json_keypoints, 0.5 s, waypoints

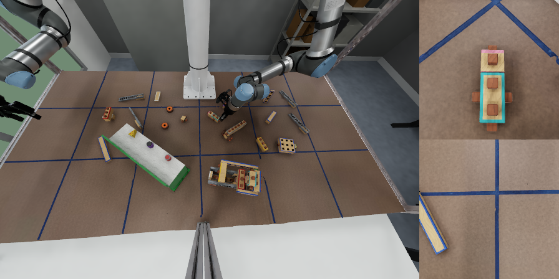R 453 -828 238, 3 12 -99, 1 -99 -12, 88. L 352 159 67, -18 -19 -96, -74 67 1, 46. Camera 857 1 809, -41 7 -91, 6 100 5
{"right": {"points": [449.2, -842.6, 357.0, 452.5, -774.8, 244.3, 454.0, -881.8, 231.5]}, "left": {"points": [374.2, 181.9, 183.1, 327.9, 181.2, 67.6, 377.0, 136.6, 67.2]}}

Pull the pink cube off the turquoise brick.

{"left": {"points": [360.8, 157.3, 165.8, 315.5, 157.5, 49.8, 364.0, 111.8, 50.0]}}
